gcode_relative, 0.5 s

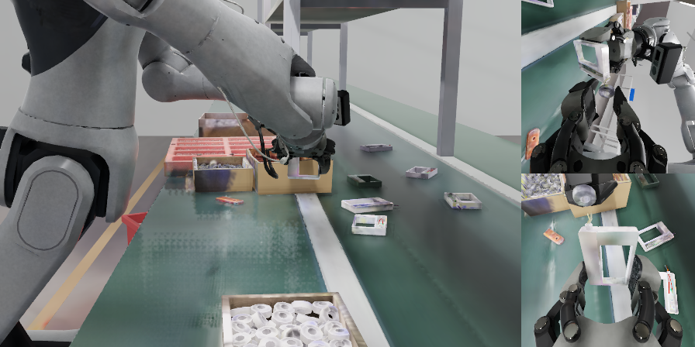R 387 -144 111, 11 87 -48, 99 -12 0, 60. L 374 -70 167, 1 -96 -28, -10 -28 95, 19. Camera 282 -1275 309, 2 98 -19, 100 -2 0

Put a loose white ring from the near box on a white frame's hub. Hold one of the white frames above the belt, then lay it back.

T1 G91 G1 X0.5 Y8.3 Z16.8 A4.2 B-0.5 C0.2 S20.8
T2 G91 G1 X-3.6 Y0.9 Z9.8 A-10.2 B2.0 C3.7 S0.0
